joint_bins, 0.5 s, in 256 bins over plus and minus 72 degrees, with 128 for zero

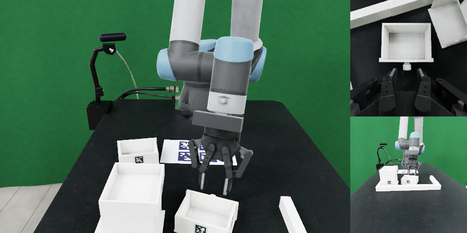R joints -194 -74 137 -171 -92 6, 483 10 52, 29 -11 -95, -35 -94 0, 40. Camera 988 -61 444, -91 -2 -42, -3 100 0

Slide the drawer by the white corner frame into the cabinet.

128 134 127 123 128 128 0
